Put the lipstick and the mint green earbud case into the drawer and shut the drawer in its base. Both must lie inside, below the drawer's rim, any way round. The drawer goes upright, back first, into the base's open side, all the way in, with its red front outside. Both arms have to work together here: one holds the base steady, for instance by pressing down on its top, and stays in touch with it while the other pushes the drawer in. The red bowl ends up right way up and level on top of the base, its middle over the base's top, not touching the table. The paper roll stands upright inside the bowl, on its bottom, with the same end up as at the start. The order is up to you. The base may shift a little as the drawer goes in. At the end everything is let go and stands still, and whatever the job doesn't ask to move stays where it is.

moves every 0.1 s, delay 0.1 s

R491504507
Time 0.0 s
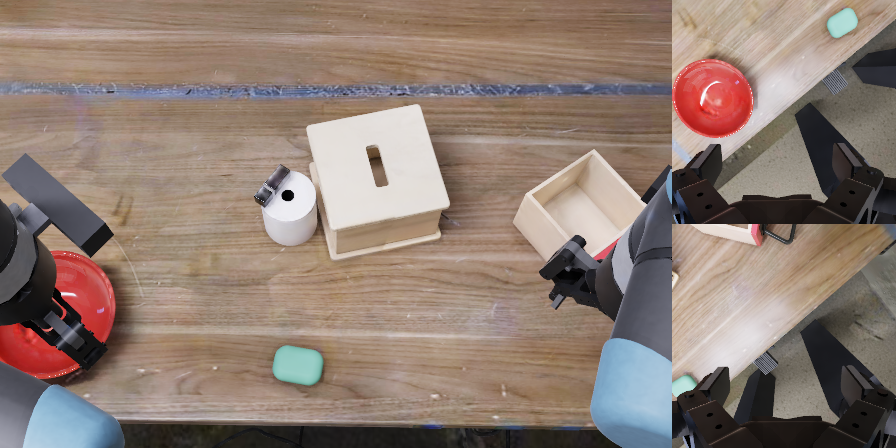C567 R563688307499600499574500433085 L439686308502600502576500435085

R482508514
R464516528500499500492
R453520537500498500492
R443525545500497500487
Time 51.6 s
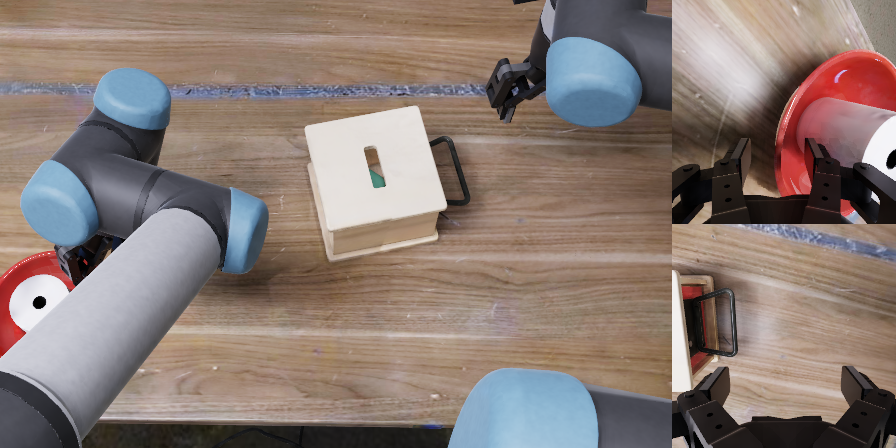C567 R563713380500600499598500521085 L428750342469589468437455437042

L500498500500500500460
L500497500500500500472
L500485501500500500487
L501474501501500500494
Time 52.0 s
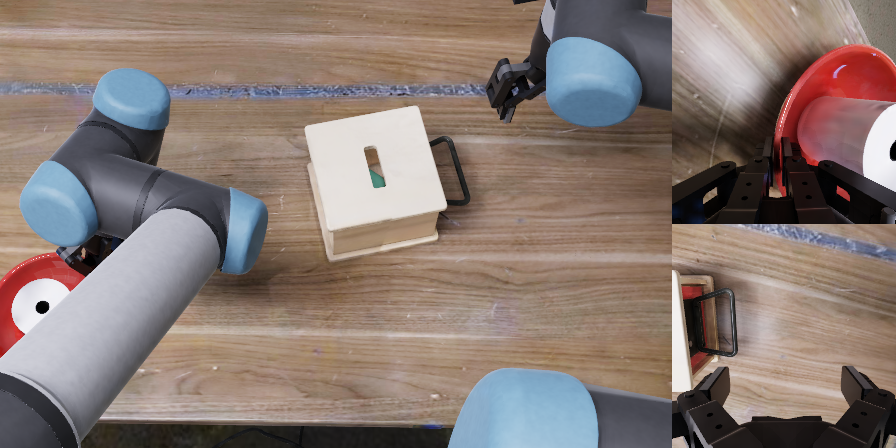C567 R563713380500600499598500521085 L428749342468589467437455437006

L501464502501500500494
L501464502501500500494
L501475502
L501488502
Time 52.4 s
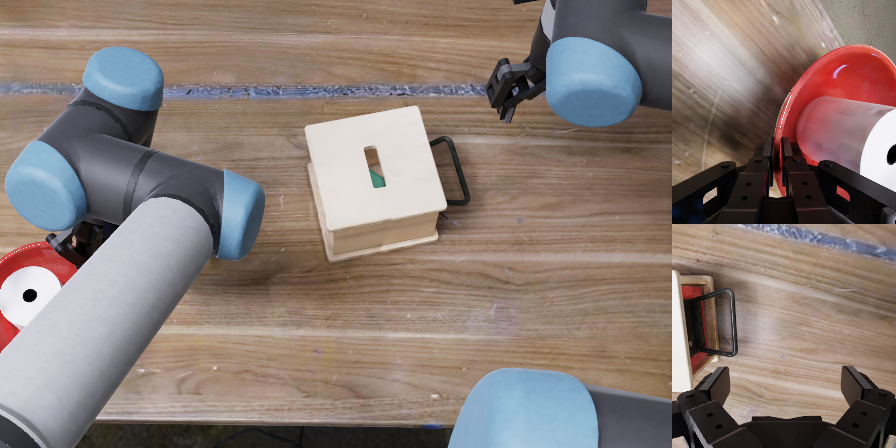C567 R563713380500600499598500521085 L428738342468589468437455437006

L501497502
L501497502
L501497502
L501497502
L501497502
L501497502
L500498501
hold
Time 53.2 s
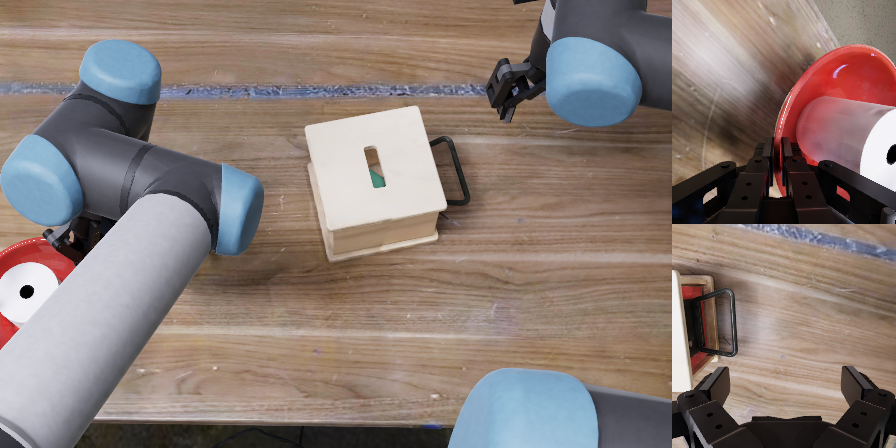C567 R563713380500600499598500521085 L428738342468589468437455437006

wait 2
L506492504501497500494
L511485507502494499494
L524469514504487498494
L532459517506482497494
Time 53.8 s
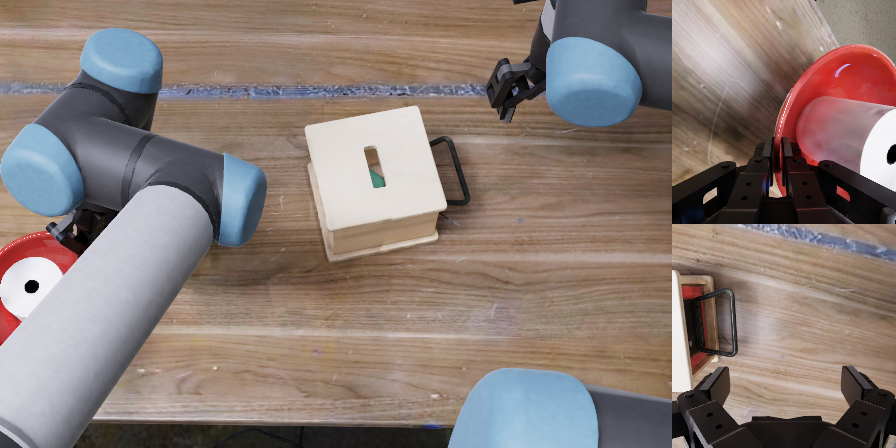C567 R563713380500600499598500521085 L431733344471590468441457432006

L544451524507474497494
L549451527507471497494
L559463533506465496494
L564476535505462496494
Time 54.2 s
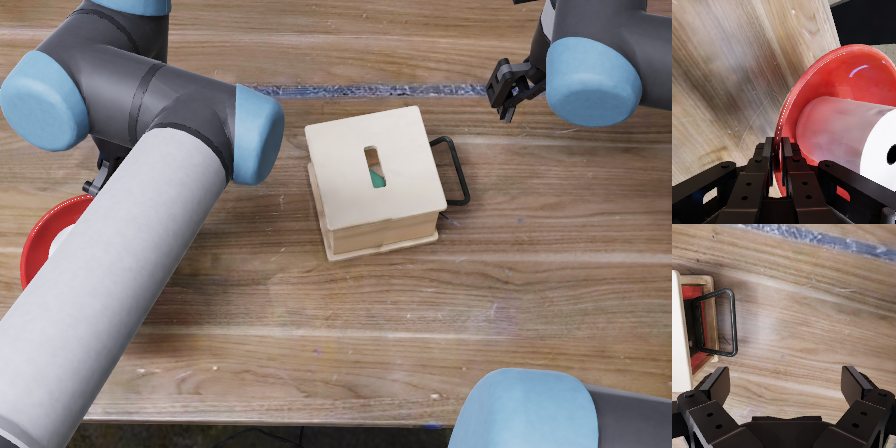C567 R563713380500600499598500521085 L448715354486594469468466412006

L569491538503458495494
L569497538501458495494
L570502539498458495494
L570502538496458495494
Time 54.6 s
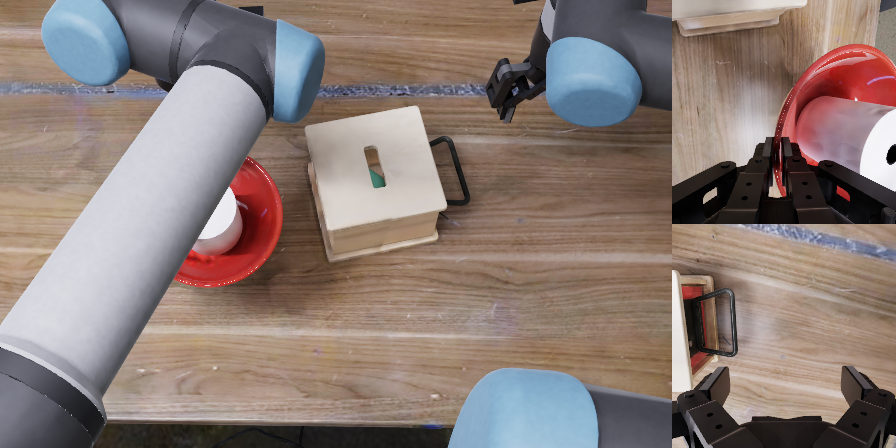C567 R563713380500600499598500521085 L472713368509595470515469406006

L565502536494461495494
L560502533493464496494
L549502527493472496494
L542503523493476497494
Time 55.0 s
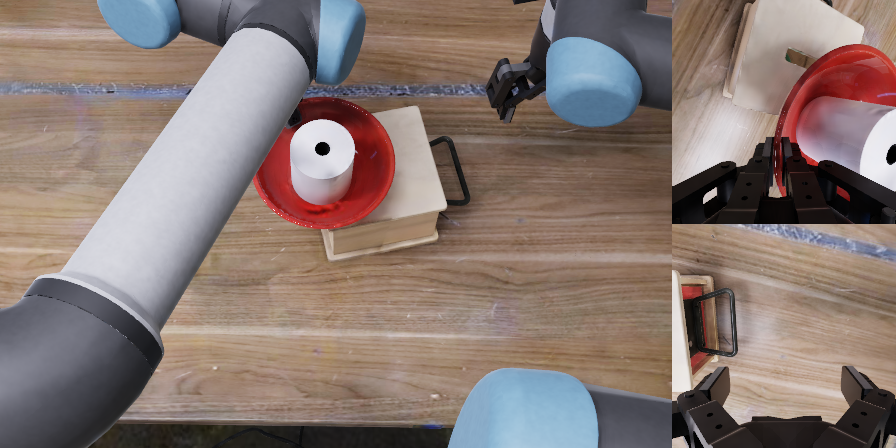C567 R563713380500600499598500521085 L493713381527592471553460425006

L528511514495485497494
L518520510497490499494
L508524503499497499494
L504523501
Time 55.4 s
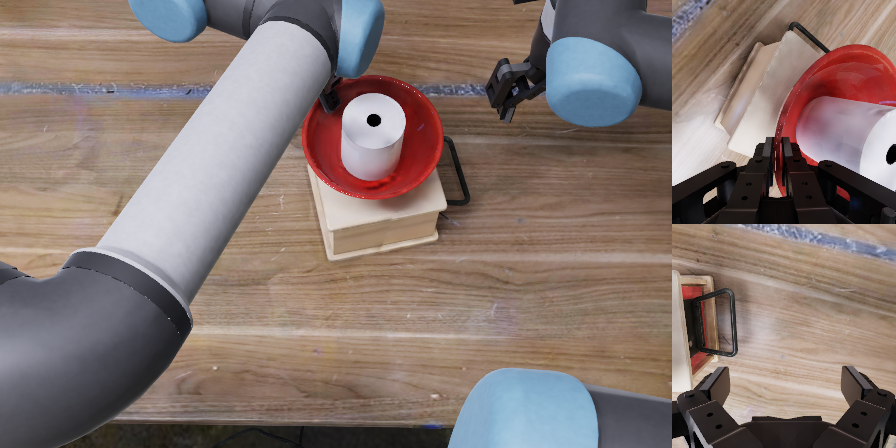C567 R563713380500600499598500521085 L501717385534590472562457435006

L502517499
L501511499
L501507499499500500526
L501505499499500500526
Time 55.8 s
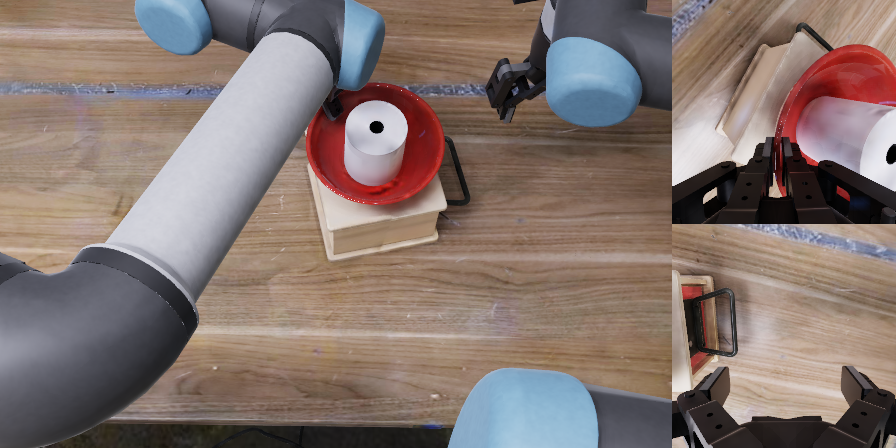C567 R563713380500600499598500521085 L501721385534590472562456435006

L501505499499500500526
L501504499499500500516
L501504499
L501504499
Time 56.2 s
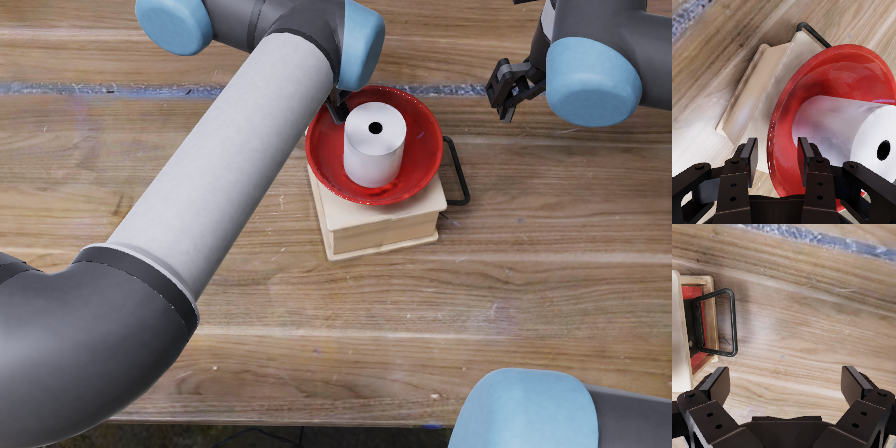C567 R563713380500600499598500521085 L501721385534590472562456435032

L501504499
L501504499
L500503499
L500503499
L500503499
L500502500
L500502500
L500502500
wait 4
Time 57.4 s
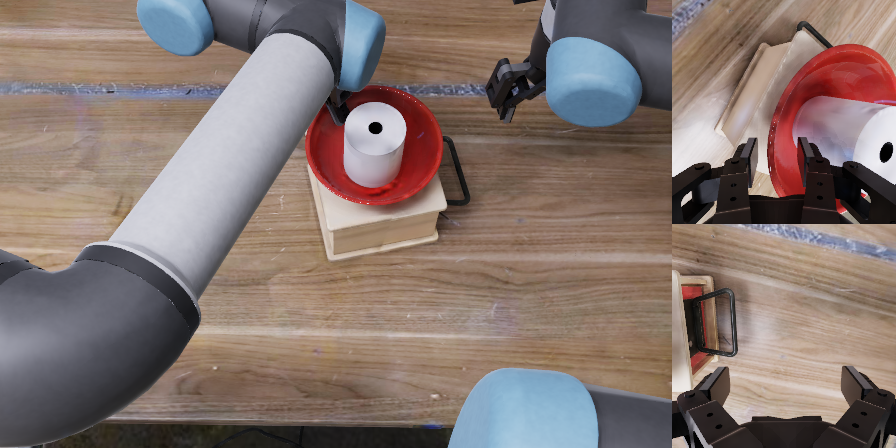C567 R563713380500600499598500521085 L501722385534590471562456435032

hold
L497492502
L493483505
L490470509
L489463510
L488463504501500500511
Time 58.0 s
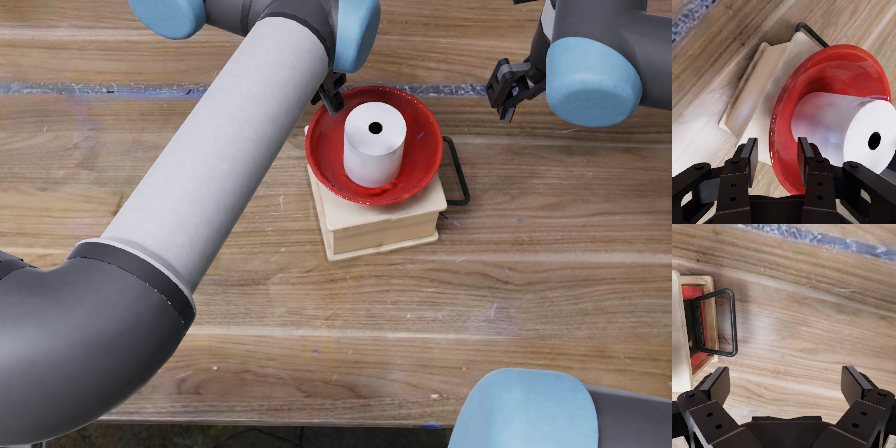C567 R563713380500600499598500521085 L498714387534589471562455436032

L487468497501500500511
L480471488501500500540
L474470483501500500530
L475475483501500500540
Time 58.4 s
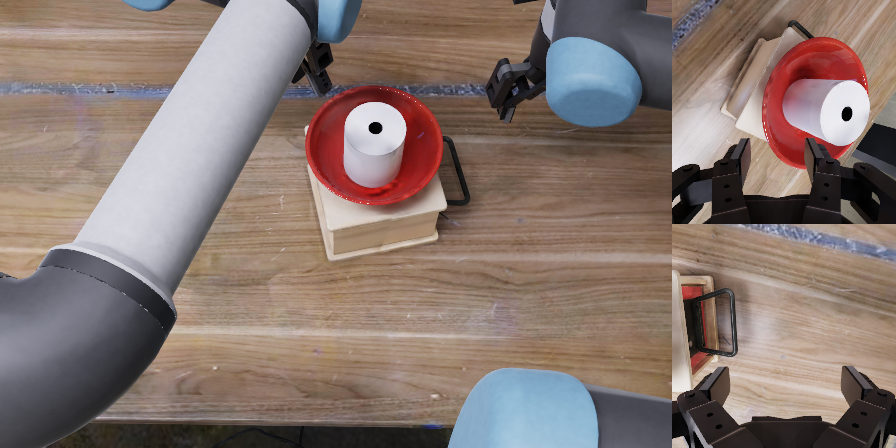C567 R563713380500600499598500521085 L492704384534589471562456435054

L481481487500500500530
L490490493500500500518
L495494497500500500507
L498497499
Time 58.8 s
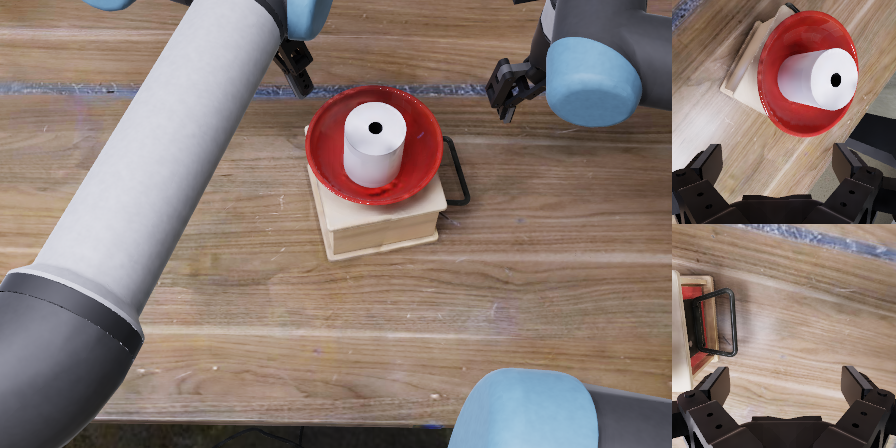C567 R563713380500600499598500521085 L488700381534589471562455435084

L499497500
L499497499
L499497500
L499497500
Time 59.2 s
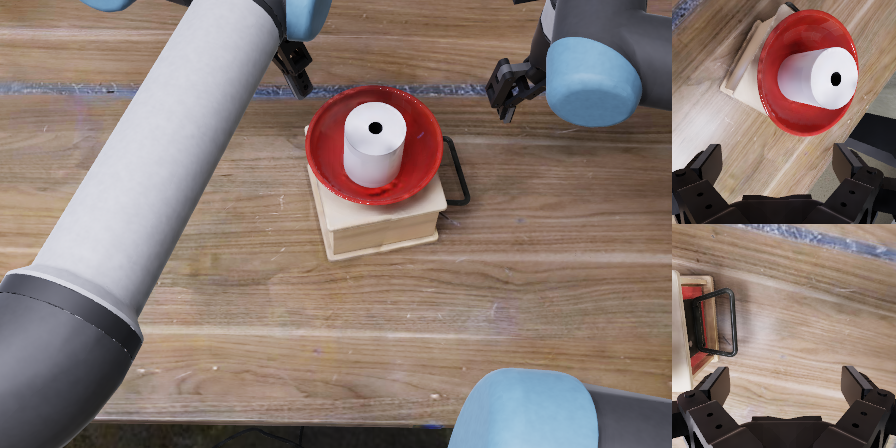C567 R563713380500600499598500521085 L487700381534589471562455435085

L499497500
L500497500
L500497500
L500497500
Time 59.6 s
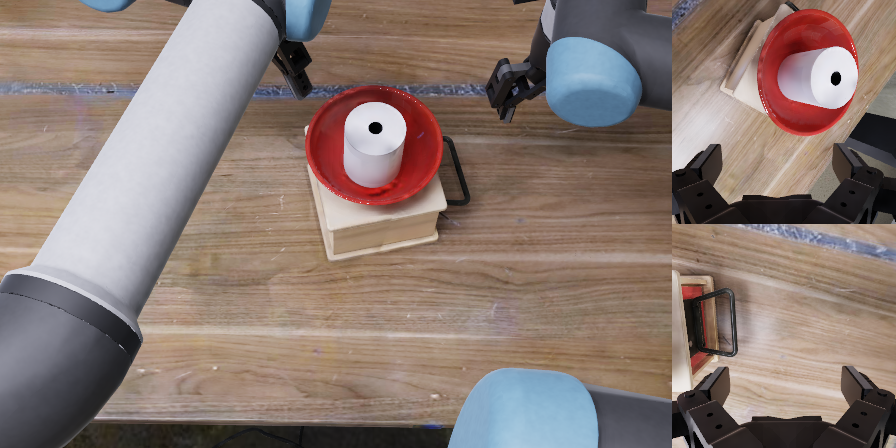C567 R563713380500600499598500521085 L487700381534589471562455435085

L500497500
L500497500
L500498500
hold
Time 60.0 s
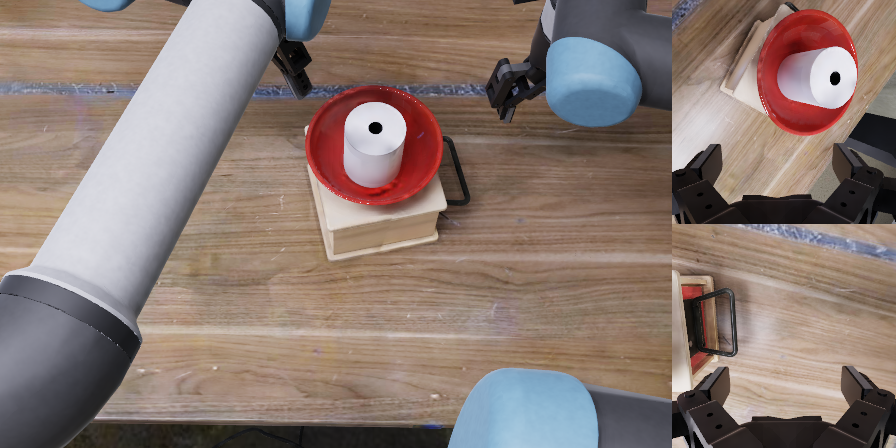C567 R563713380500600499598500521085 L487700381534589471562455435085

hold
hold
hold
hold
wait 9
done
